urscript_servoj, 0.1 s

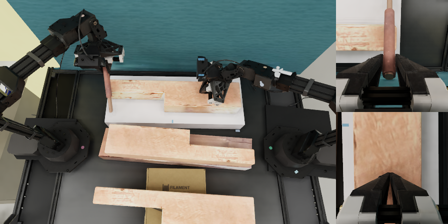R joints -29 -3 24 22 46 -46, 194 -88 154, 3 50 -87, 100 -2 2, 0. L joints 54 -4 10 -7 96 143, 231 263 224, -26 1 -96, -2 100 1, 18. Camera -182 29 915, 35 1 -94, 2 -100 0
servoj([-0.5130, -0.0459, 0.4128, 0.3759, 0.7984, -0.8010]) # right
rq_move(255) # right
servoj([0.9468, -0.0741, 0.1673, -0.1306, 1.6785, 2.5044]) # left
rq_move(175) # left

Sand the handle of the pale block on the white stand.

servoj([-0.5079, -0.0167, 0.4216, 0.3695, 0.7992, -0.8016]) # right
servoj([0.8808, -0.0916, 0.1826, -0.0967, 1.6134, 2.4422]) # left
rq_move(255) # left
